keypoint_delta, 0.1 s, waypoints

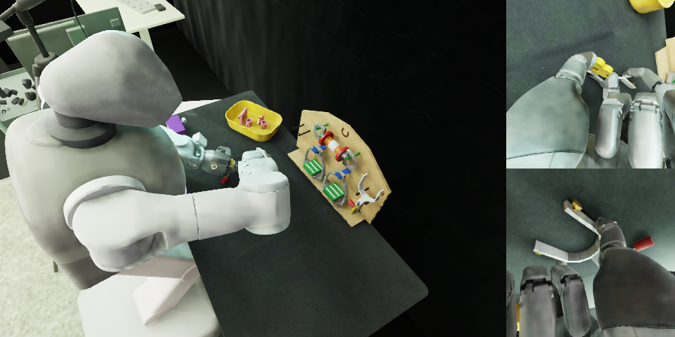R 2 909 696, -1 100 -1, -44 -1 -90, 70, tips -59 -57 202, -58 -142 201, -27 -79 96, -7 -82 91, 12 -87 82. L -97 858 742, 37 49 79, 90 1 -43, 30, tips -51 75 195, -51 116 195, -26 79 97, -7 82 92, 11 86 82. Camera 926, 0 78 63, 100 0 0

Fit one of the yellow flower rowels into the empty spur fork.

R499500500482499462521501539t500500500i500500500 L500503500476499512531501486i500500500m500500500l500500500
